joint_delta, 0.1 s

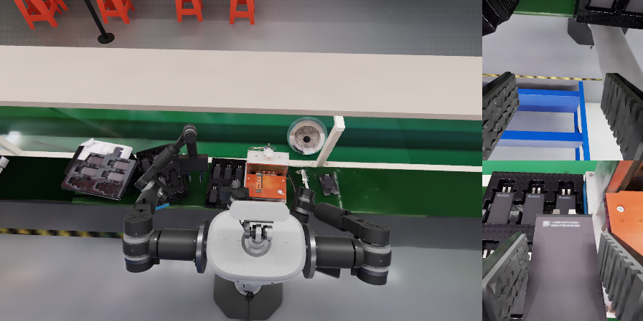R joints -56 114 14 -86 -19 105 71, 394 95 166, 73 0 -68, 0 -100 0, 41. L joints -130 -76 133 -103 -76 132 -78, 391 305 232, -50 -3 -86, 6 -100 0, 53. Camera -175 31 1445, 49 3 -87, 5 -100 -1

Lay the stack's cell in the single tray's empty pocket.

R498501498505499498502487 L500500500500500500500499
